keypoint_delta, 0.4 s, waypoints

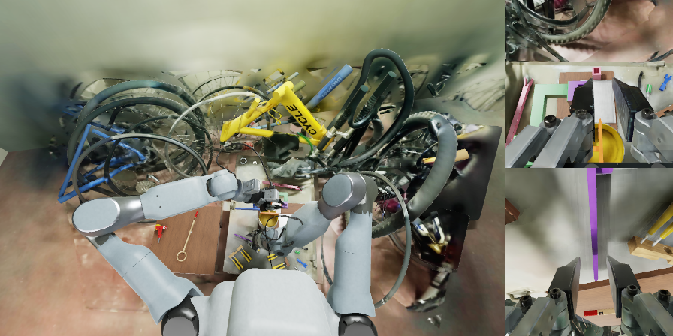R -41 1153 211, -48 85 20, -39 0 -92, 25. L 111 908 294, 74 68 -2, -4 2 -100, 17. Camera 1187, -1 89 46, 100 1 0

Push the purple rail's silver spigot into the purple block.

R488521505497499496500499504 L500500500499500496500500505
